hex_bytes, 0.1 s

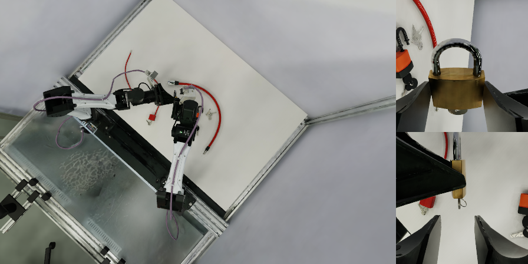R -91 1056 196, -27 68 68, 94 33 4, 31. L -116 1103 247, 92 29 26, 33 -93 -14, 48. Camera 1277, 0 100 8, 100 0 0

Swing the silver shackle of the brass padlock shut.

8077FD802800800800A5A80980480580180B808F25
